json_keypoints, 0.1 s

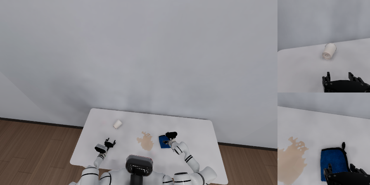R 372 -281 77, 47 6 -88, 13 -99 0, 59. L 366 259 50, 87 -22 -44, -28 -96 -6, 58. Camera -66 -2 1322, 64 1 -77, 4 -100 2
{"right": {"points": [315.9, -288.4, 182.9, 367.2, -242.3, 77.1, 377.3, -320.3, 77.2]}, "left": {"points": [261.8, 285.8, 103.2, 355.2, 221.6, 47.5, 376.9, 296.5, 52.5]}}

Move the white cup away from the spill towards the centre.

{"right": {"points": [315.8, -288.4, 183.1, 367.2, -242.3, 77.4, 377.2, -320.3, 77.5]}, "left": {"points": [280.0, 296.3, 125.5, 361.7, 225.1, 60.8, 393.3, 296.3, 70.0]}}
